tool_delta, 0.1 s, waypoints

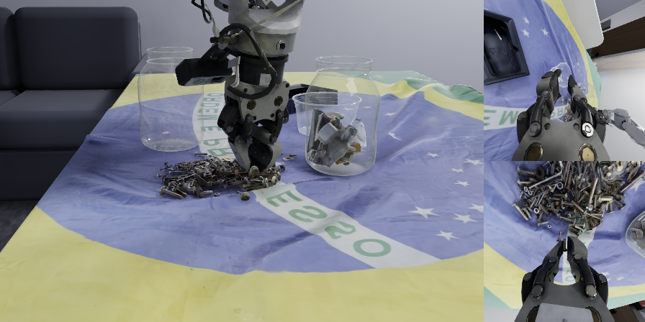R 9 222 711, -10 98 15, 83 0 56, 7. L 58 64 1179, 87 45 -21, 26 -77 -58, 12. Camera 266, 0 29 96, 100 0 0

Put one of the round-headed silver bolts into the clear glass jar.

R501502498500500500493 L499500500500500500499
